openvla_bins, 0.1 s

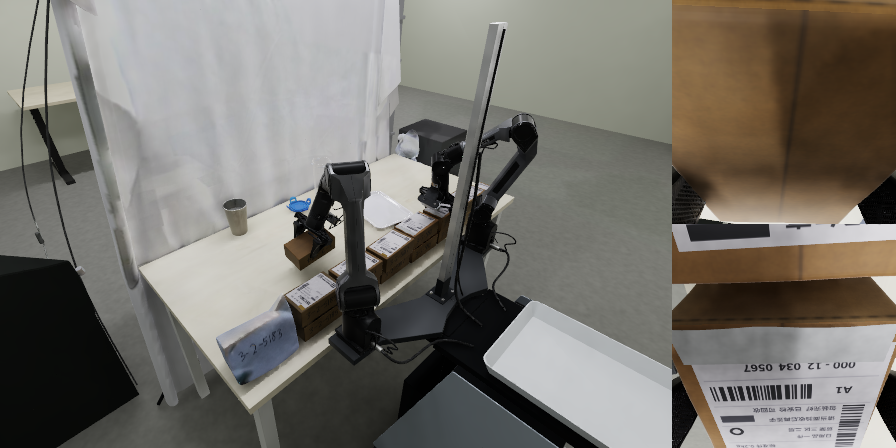R 381 -47 1334, 20 69 69, -68 -41 61, 99. L -98 70 1169, -37 84 39, 66 54 -53, 78. Camera 815, 0 -83 -56

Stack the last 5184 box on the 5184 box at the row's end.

126 121 122 128 127 129 255 132 114 137 158 137 132 174
